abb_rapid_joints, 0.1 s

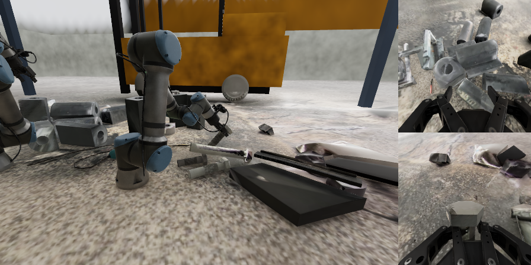R joints -113 -102 -130 -6 67 32, 410 -814 112, 30 -56 -77, -88 -47 0, 40. L joints -45 -53 -110 -85 72 41, 370 449 416, 48 1 -87, 0 -100 -1, 88. Camera -710 -795 509, 94 12 -33, 13 -99 1
T_ROB_R: MoveAbsJ [-112.5,-102.0,-130.2,-6.2,67.5,32.4], vmax, fine, tool0;
T_ROB_R: g_MoveTo 40.3;
T_ROB_L: MoveAbsJ [-45.0,-52.9,-110.2,-85.5,72.1,41.5], vmax, fine, tool0;
T_ROB_L: g_MoveTo 87.6;

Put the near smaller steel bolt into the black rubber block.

T_ROB_R: MoveAbsJ [-109.7,-101.2,-134.6,1.9,62.7,32.7], vmax, fine, tool0;
T_ROB_R: g_MoveTo 0.9;
